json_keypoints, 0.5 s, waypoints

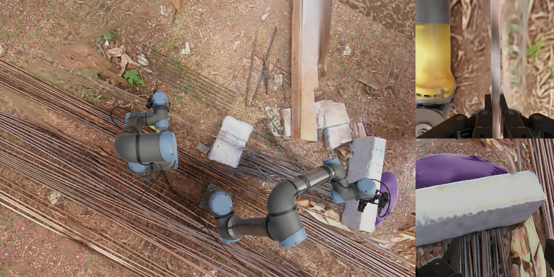R 372 -958 358, 0 -62 -79, -100 0 0, 88. L 338 287 94, 1 -4 -100, 100 4 1, 9. Camera 0 1 1686, 20 -2 -98, 45 -89 11
{"right": {"points": [372.5, -883.3, 452.6, 425.9, -957.6, 358.1, 318.3, -957.5, 358.5]}, "left": {"points": [336.9, 292.0, 213.9, 352.2, 287.7, 94.1, 323.6, 286.5, 93.9]}}

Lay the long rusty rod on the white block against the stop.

{"right": {"points": [372.4, -883.2, 452.4, 425.8, -957.5, 358.0, 318.2, -957.5, 358.3]}, "left": {"points": [336.6, 281.1, 207.9, 347.5, 276.6, 88.1, 327.5, 275.7, 88.0]}}
